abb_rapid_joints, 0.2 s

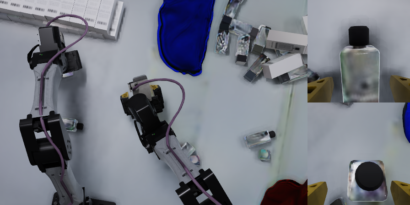R joints 42 111 63 5 12 11, 388 98 64, 67 33 -66, 44 -90 0, 72. L joints 19 124 93 -45 -1 -7, 443 364 36, 24 11 -97, 43 -90 0, 63. Camera 146 10 1259, 18 3 -98, 17 -98 0
T_ROB_R: MoveAbsJ [42.3,110.7,62.8,4.9,12.1,10.6], vmax, fine, tool0;
T_ROB_R: g_MoveTo 71.9;
T_ROB_L: MoveAbsJ [18.6,123.5,93.5,-45.0,-1.5,-6.5], vmax, fine, tool0;
T_ROB_L: g_MoveTo 63.0;

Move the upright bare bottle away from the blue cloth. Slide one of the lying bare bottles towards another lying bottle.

T_ROB_R: MoveAbsJ [41.5,112.5,63.8,6.4,12.2,10.7], vmax, fine, tool0;
T_ROB_R: g_MoveTo 71.6;
T_ROB_L: MoveAbsJ [18.7,123.4,92.2,-44.8,-1.4,-6.2], vmax, fine, tool0;
T_ROB_L: g_MoveTo 62.8;
